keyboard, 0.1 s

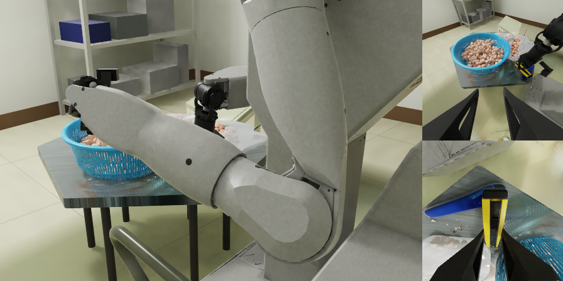R -38 514 1144, -14 99 7, -87 -8 -49, 31. L -221 331 952, 2 53 85, 100 0 -2, 46. Camera 571, 0 36 93, 100 1 0

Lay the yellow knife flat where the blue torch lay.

R> d1 w1 i1 q6 j1 x6
